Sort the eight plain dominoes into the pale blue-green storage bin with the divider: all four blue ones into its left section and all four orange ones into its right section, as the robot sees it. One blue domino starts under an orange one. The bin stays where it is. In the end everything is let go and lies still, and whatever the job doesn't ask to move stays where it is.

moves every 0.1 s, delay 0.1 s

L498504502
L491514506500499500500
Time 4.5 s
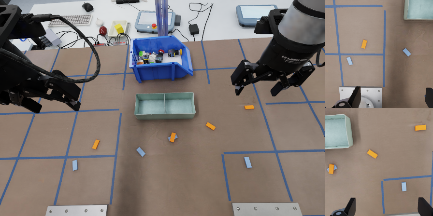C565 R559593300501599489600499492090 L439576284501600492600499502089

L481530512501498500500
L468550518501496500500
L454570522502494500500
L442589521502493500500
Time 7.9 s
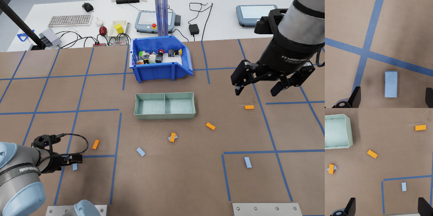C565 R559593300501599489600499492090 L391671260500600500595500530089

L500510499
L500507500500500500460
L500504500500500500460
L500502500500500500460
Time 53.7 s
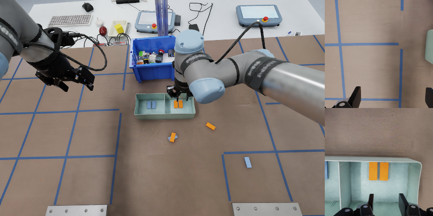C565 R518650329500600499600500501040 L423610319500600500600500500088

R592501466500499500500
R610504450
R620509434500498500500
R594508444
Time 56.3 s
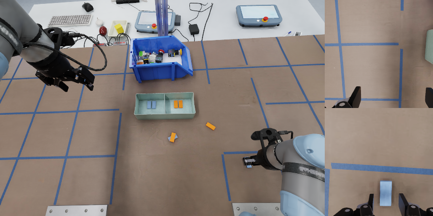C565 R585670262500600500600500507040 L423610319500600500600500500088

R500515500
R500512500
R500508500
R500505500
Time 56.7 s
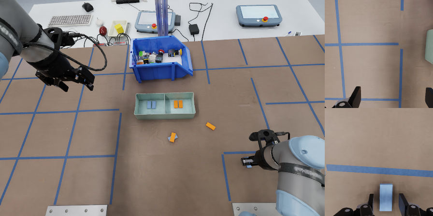C565 R585673262500600500600500507040 L423610319500600500600500500088

R500503500500500500460
R500502500500500500460
R500501500500500500460
hold
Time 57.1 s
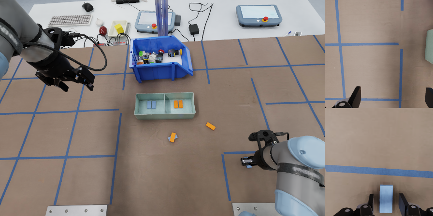C565 R585674262500600500600500507035 L423610319500600500600500500088

R498495501500500500471
R496489502500500500482
R485477509500501500482
R474466517500501500482
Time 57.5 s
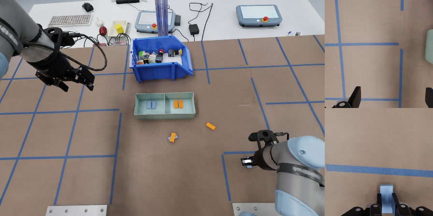C565 R584673262500600499600500507018 L423610319500600500600500500088

R459458526
R447453532
R439450537500501500490
R434449539
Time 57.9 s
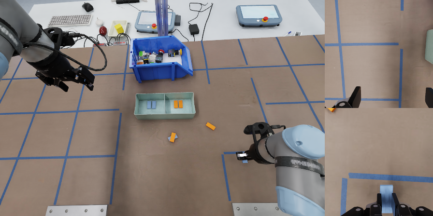C565 R574663268500600499600500506018 L423610319500600500600500500088

R448461530
R446461531
R444460532500501500490
R439456535
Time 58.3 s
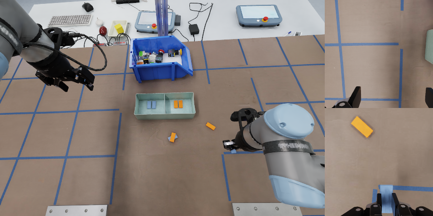C565 R562654276500600499600500505018 L423610319500600500600500500088

R434452538500502500490
R448462530
R447462530
R445461531
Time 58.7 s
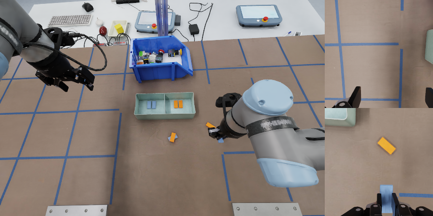C565 R547643285500600499600500504018 L423610319500600500600500500088

R440457535
R435453538501501500490
R448463530
R447461531
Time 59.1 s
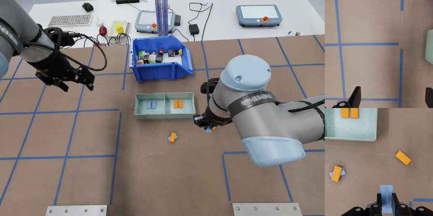C565 R533633293500600499600500503018 L423610319500600500600500500088

R445460532
R439456535500501500490
R434453538
R432451539500502500490
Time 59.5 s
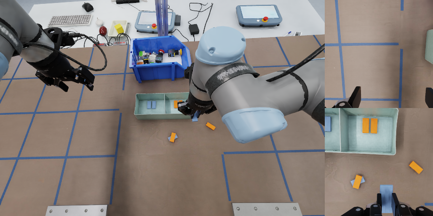C565 R520624302500600500600500502018 L423610319500600500600500500088

R447462530
R446461530
R447462530
R444459532
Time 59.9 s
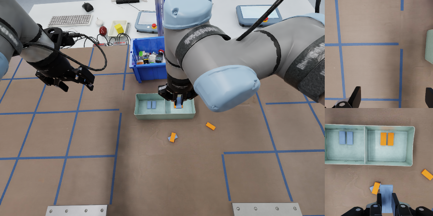C565 R506614310500600500600500501018 L423610319500600500600500500088

R447461530
R451464527500501500490
R462472520
R471479515
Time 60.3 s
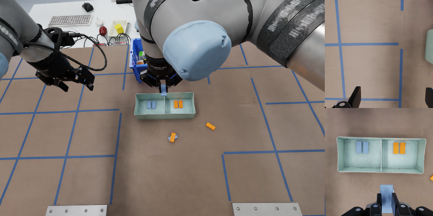C565 R494606317500600500600500501018 L423610319500600500600500500088

R482486509
R489491505
R494495502
R497497501
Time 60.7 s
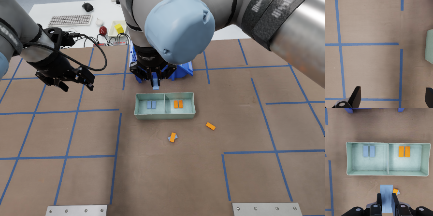C565 R490603319500600500600500500018 L423610319500600500600500500088

R498498500
R498498499
R499498499
hold
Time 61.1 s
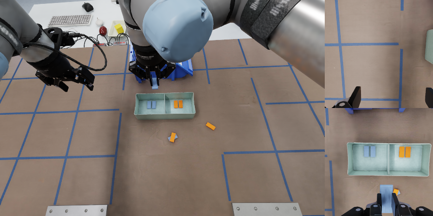C565 R489602320500600500600500500018 L423610319500600500600500500088

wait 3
R497509503
R489535509
R478571516
R469613519
R473600515
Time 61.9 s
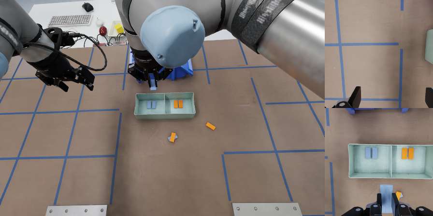C565 R486612322500600500600500500018 L423610319500600500600500500088

R471623511
R472637504
R478613501
R480619494
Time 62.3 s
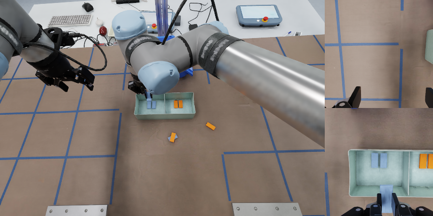C565 R479637325500600500600500500018 L423610319500600500600500500088

R484611489
R488595488
R493568490
R497543493
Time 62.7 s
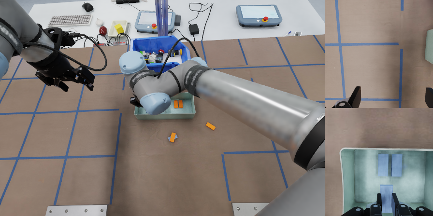C565 R475666323500600500600500500018 L423610319500600500600500500088

R499524495
R500513497
R500507498
R501504499
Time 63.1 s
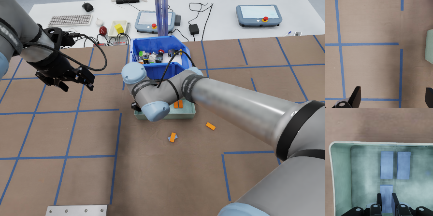C565 R474671322500600500600500500018 L423610319500600500600500500088

hold
hold
hold
R500498501
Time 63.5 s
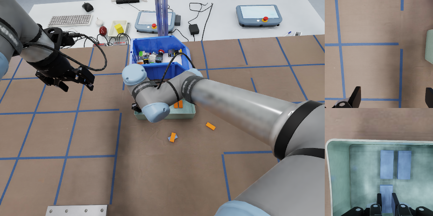C565 R474672322500600499600500500018 L423610319500600500600500500088

R500498501
R500498501
R500498501
R500498501
R500498501
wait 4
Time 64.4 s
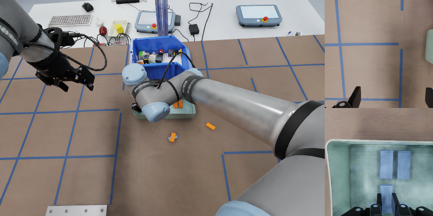C565 R475672322500600499600500500018 L423610319500600500600500500088

hold
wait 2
R500501500500500499514
R500501500500500499511
R500501500500500499511
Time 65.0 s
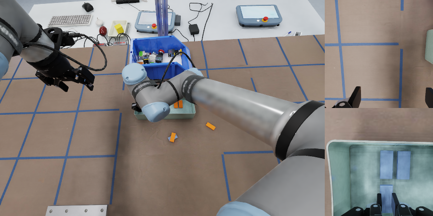C565 R475672322500600500600500500018 L423610319500600500600500500088

R499501499500500500511
R500489498500500500510
R502477498
R513458496
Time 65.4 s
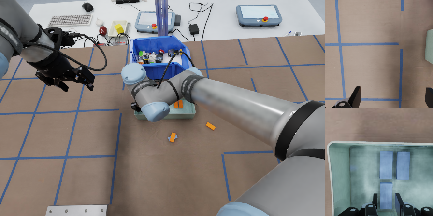C565 R475671322501600500600499500029 L423610319500600500600500500088

R523441494
R540437491500494500511
R555438487500488500511
R565443485500481500511
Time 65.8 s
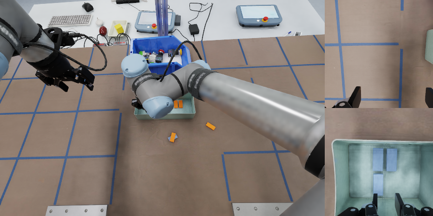C565 R481657320500600500600500502029 L423610319500600500600500500088

R572446483500477500511
R557461486500482500500
R557463486500481500500
R556465486500480500500
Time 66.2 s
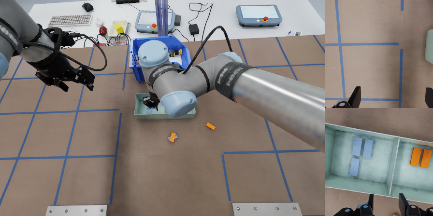C565 R496646317501600500598499519040 L423610319500600500600500500088

R554467487500479500500
R551469488500479500500
R540475490500482500500
R531481492500486500500
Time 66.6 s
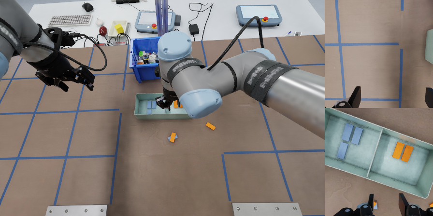C565 R508638314501600500593499536040 L423610319500600500600500500088

R520488495500491500500
R512493497500495500500
R507496498
R504498499
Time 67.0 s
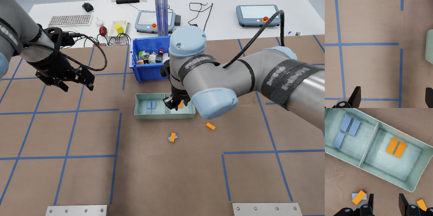C565 R513635313501600500591499543040 L423610319500600500600500500088

R503499499
R502499499
hold
hold
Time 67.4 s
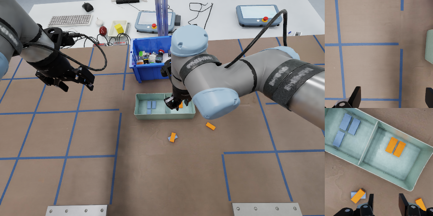C565 R513635313501600500590499543040 L423610319500600500600500500088

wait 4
R502504501500499500500
R511512501500496500500
R524525502500491500500
R539538501500487500500
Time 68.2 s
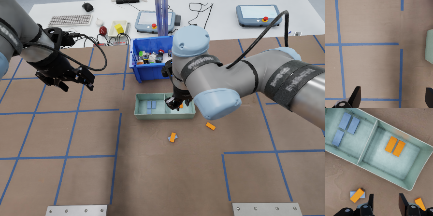C565 R515636313501600500590499544040 L423610319500600500600500500088

R553551499500482500500
R564560495499479500500
R571565489500476500500
R573565483500475500500
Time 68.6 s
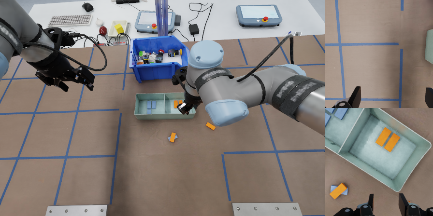C565 R528649312501600500582500558040 L423610319500600500600500500088

R571562477500475500500
R564556475500477500500
R553546475500480500500
R539533480500485500500
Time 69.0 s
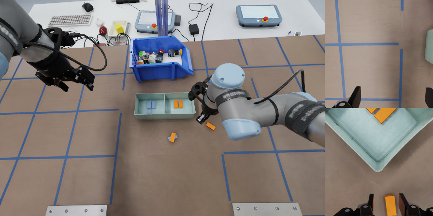C565 R544663307501600500569500573040 L423610319500600500600500500088

R525521486500490500500
R515512492500494500500
R508506496
R504503498
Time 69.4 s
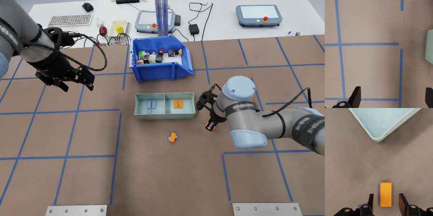C565 R550668304501600500562500578040 L423610319500600500600500500088

R502501499
hold
hold
hold
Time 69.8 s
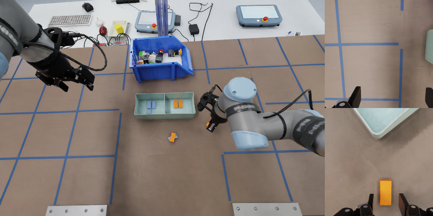C565 R551669303501600500562500579040 L423610319500600500600500500088

hold
R500506501
R500511501
R500516500
R500519500
R500516499
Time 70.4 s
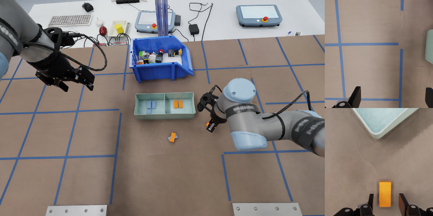C565 R551671304501600500562499579040 L423610319500600500600500500088

R500513499
R500509499
R500506499
R500504499499499500460
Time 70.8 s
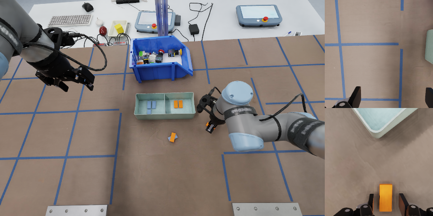C565 R551673304501600500562499579040 L423610319500600500600500500088

R500503500499499500460
R500502500499499500460
hold
R500494501500503500471
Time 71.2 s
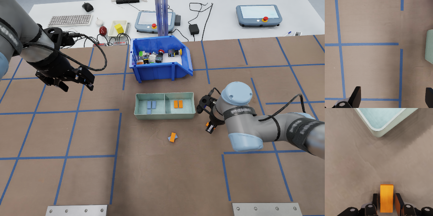C565 R551674303501600500561500579018 L423610319500600500600500500088

R500488501500506500482
R497470503501515500482
R494453505501522500482
R483440514501528500490
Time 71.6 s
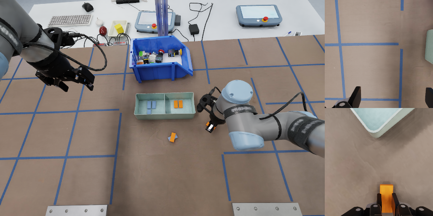C565 R551672304500600499565500576018 L423610319500600500600500500088

R471432521501531500490
R458433531501533500490
R448437538501534500490
R457453531501527500490
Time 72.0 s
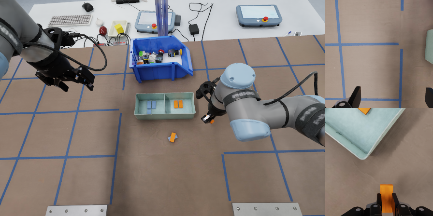C565 R545657308500600499582500557018 L423610319500600500600500500088

R455458532500527500490
R454462533500528500490
R456464532500528500490
R458466530500528500490
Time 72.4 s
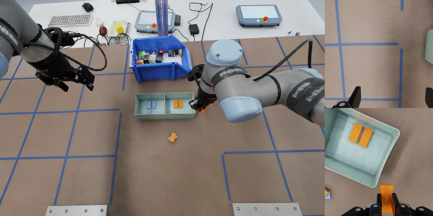C565 R533645318500600499594500533018 L423610319500600500600500500088

R466473524500523500490
R474480518500518500490
R483487511500512500490
R490492506501507500490
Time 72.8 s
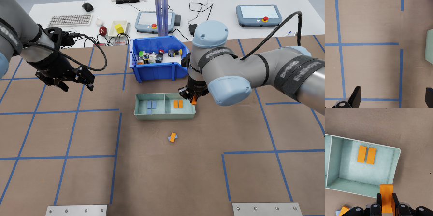C565 R525639323500600499599500515018 L423610319500600500600500500088

R494495503501504500490
R497497501
R498498501
R498499500
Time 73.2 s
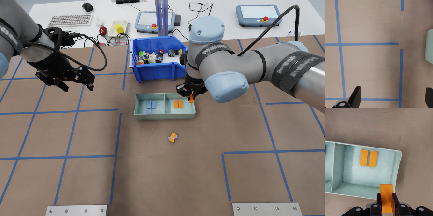C565 R524639324500600499599500512018 L423610319500600500600500500088

R499499500
hold
hold
hold
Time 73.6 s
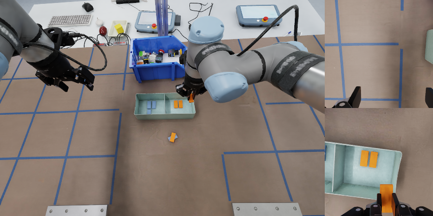C565 R524638324500600500599500512018 L423610319500600500600500500088

hold
R498509500500501500490
R492535501500504500490
R484567500500507500490
R479596497499510500490
R477607492499511500490
R481595490499510500490
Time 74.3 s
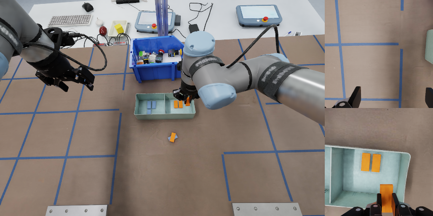C565 R521651325500600500600500507018 L423610319500600500600500500088

R487569490499507500490
R492543492500505500490
R496524495
R498513497
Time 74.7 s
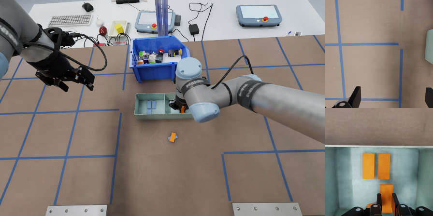C565 R517670323500600500600500500018 L423610319500600500600500500088

R499507498
R500504499
R500503499
hold
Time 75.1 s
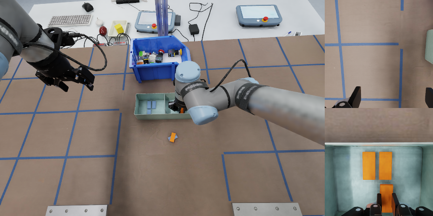C565 R516671322500600500600500499018 L423610319500600500600500500088

hold
hold
hold
hold
R500499501500500500514
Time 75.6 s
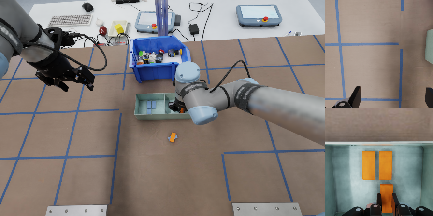C565 R516672322500600500600500499018 L423610319500600500600500500088

R500499501500500500511
R500499501500500500511
R500498501500500500511
R501486502500500500510
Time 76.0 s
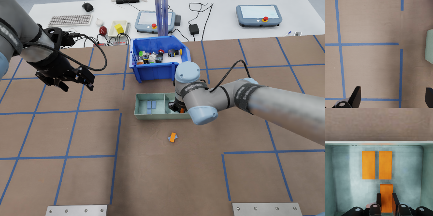C565 R516672322500600500600500499031 L423610319500600500600500500088

R503473503
R511454511
R520439520
R533435532500491500511
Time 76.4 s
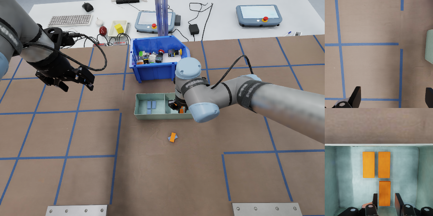C565 R518665323500600500600500499029 L423610319500600500600500500088

R543436542500483500511
R549441547500475500511
R552446550500470500511
R548454546500470500505
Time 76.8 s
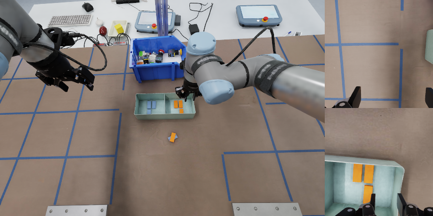C565 R526652332500600499599500511038 L423610319500600500600500500088

R543461541500471500500
R534470531501476500500
R525478523501481500500
R516486515500487500500
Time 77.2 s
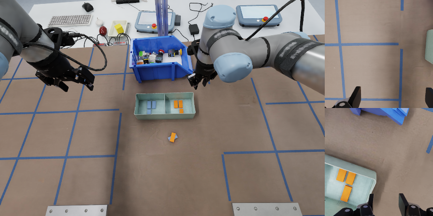C565 R537641343500600500593500536040 L423610319500600500600500500088

R510492509500493500500
R505496505500496500500
R503499502
hold
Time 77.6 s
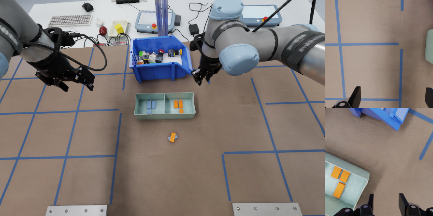C565 R540639345501600500591500542040 L423610319500600500600500500088

hold
hold
hold
hold
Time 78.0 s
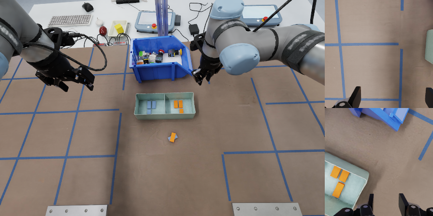C565 R540639345501600500590500543040 L423610319500600500600500500088

hold
R499504500500498500500
R498513499500493500500
R496526498500484500500
R493541497500475500500
R491553495500466500500
R489562492500461500500
